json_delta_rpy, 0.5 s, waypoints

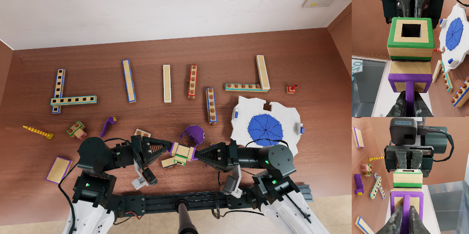R 134 -38 262, 10 99 3, 15 -4 99, 5. L 168 50 260, 17 -98 -6, -16 3 -99, 5. Camera 72 31 786, 32 -2 -95, -7 -100 0

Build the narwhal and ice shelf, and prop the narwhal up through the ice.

{"right": {"position": {"x": 1.5, "y": 0.2, "z": -2.7}, "rotation": {"roll": -0.4, "pitch": 0.9, "yaw": 0.0}, "grip": 0.00}, "left": {"position": {"x": 1.3, "y": -0.1, "z": -3.2}, "rotation": {"roll": 0.0, "pitch": 0.2, "yaw": 0.1}, "grip": 0.21}}
